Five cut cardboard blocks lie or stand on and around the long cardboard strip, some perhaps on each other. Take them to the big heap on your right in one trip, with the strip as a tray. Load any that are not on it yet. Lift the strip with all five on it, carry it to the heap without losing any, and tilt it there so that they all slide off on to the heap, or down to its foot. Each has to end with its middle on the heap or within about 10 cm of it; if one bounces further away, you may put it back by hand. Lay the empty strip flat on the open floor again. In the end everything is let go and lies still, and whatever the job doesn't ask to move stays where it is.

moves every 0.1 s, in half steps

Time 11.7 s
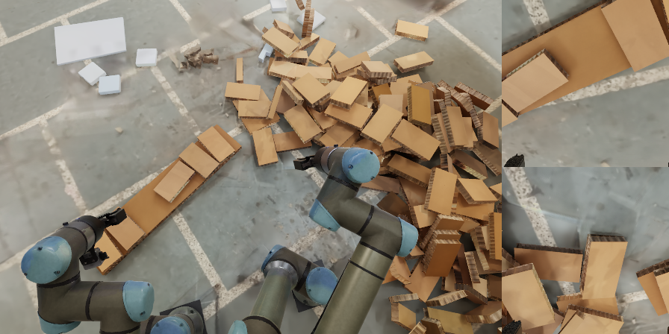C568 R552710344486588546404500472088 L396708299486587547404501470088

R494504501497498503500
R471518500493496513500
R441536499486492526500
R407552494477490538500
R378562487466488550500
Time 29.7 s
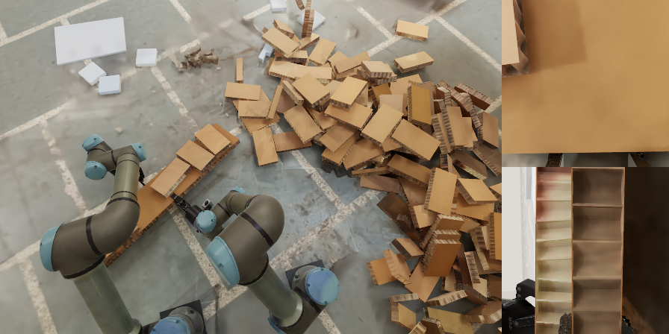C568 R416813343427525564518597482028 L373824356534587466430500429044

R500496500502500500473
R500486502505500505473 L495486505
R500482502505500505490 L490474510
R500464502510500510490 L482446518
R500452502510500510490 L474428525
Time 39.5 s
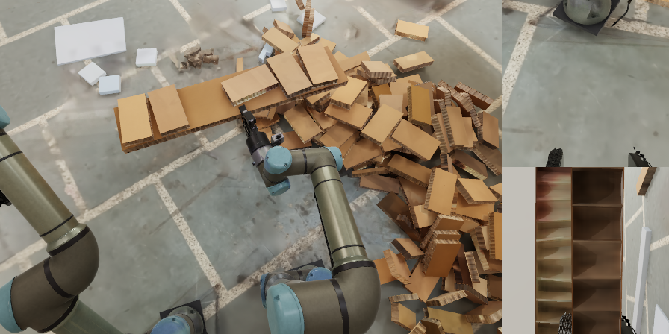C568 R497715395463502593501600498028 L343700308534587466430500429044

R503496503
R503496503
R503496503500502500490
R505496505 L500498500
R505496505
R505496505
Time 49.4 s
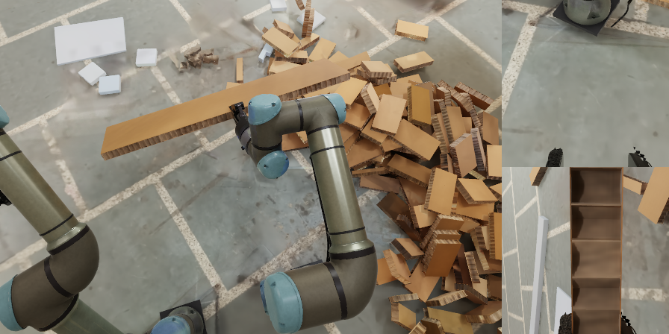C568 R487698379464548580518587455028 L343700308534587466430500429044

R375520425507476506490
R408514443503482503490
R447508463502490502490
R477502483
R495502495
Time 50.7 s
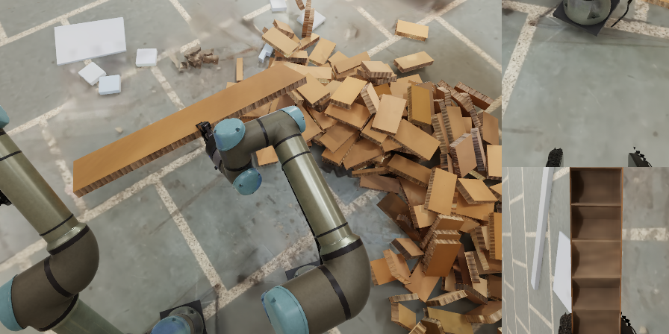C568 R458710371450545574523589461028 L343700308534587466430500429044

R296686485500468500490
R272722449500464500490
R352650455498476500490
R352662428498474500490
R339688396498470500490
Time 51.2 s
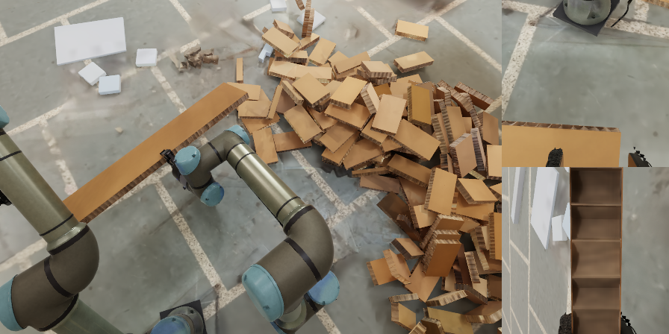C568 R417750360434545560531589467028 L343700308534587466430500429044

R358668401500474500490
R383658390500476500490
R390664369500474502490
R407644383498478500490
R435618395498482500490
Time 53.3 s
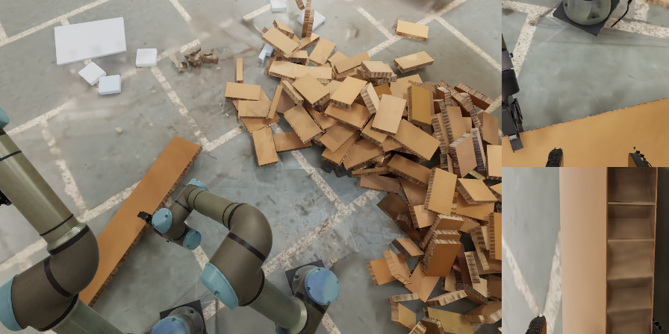C568 R387808319423552538544586473062 L343700308534587466430500429044

R505524497492500488500
R510526494490500488500
R510524494492500488500
R512522494492500488500
R514524493494500488500
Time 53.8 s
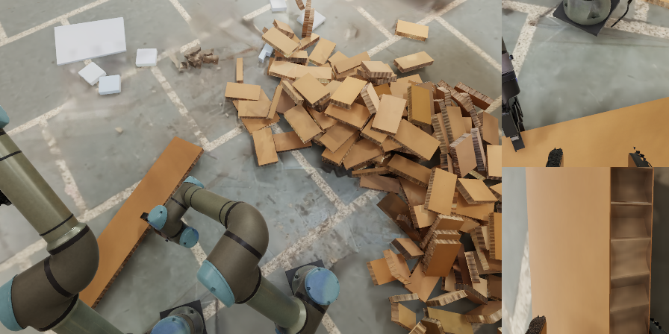C568 R389813317428561535552579468062 L343700308534587466430500429044

R510518494494500490500
R512512492497500495500
R516506491497500497500
R524506485
R524496485
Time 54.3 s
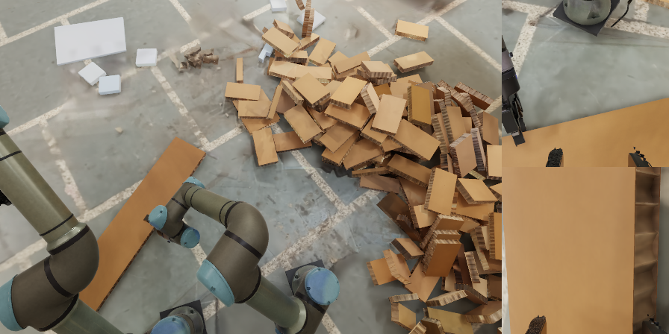C568 R393816315432565532556575465062 L343700308534587466430500429044

R531480482
R535464479
R540430476
R541406474
R526428485
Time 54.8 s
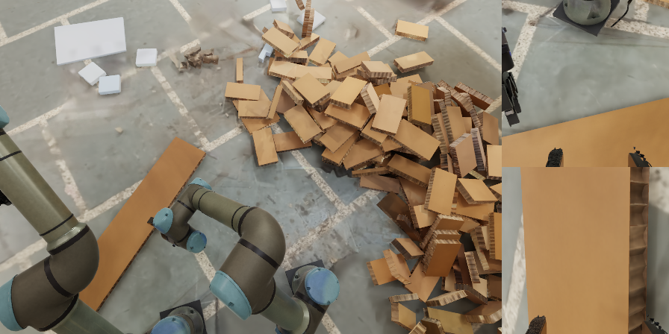C568 R401803310432565532555576465062 L343700308534587466430500429044

R512470494
hold
hold
hold
hold
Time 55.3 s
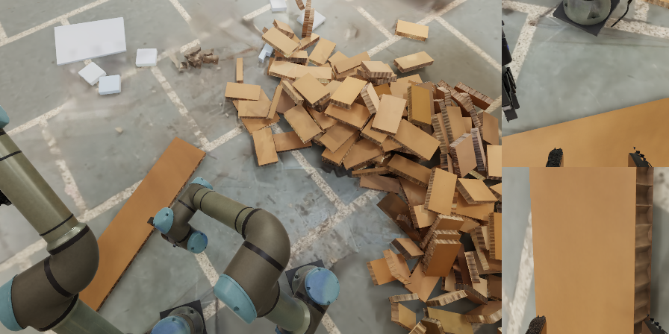C568 R402802309431565532555576465062 L343700308534587466430500429044

hold
hold
hold
hold
hold
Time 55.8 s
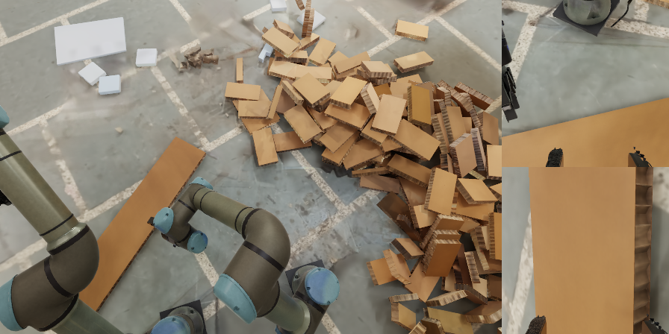C568 R402802309432565532555576465062 L343700308534587466430500429044

hold
hold
hold
hold
hold
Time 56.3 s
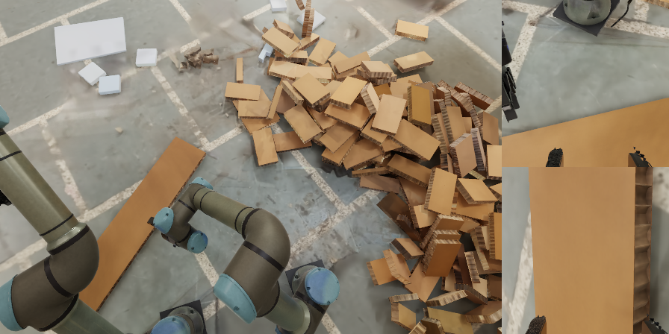C568 R402802309432565532555575465062 L343700308534587466430500429044

done
